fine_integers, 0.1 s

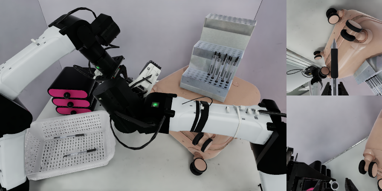R 261 44 359, 99 -2 -12, -8 -81 -57, 27. L 297 78 324, 13 -53 -84, 86 -36 35, 8. Camera -176 8 685, 76 1 -65, 3 -100 2
26114,4440,35938,-19902,6529,-17756,2672,29690,7814,32385,22089,13461,-2348,812

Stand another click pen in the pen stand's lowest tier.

26108,4632,35588,-19969,6464,-17814,2768,29685,7809,32388,22093,13451,-2351,0
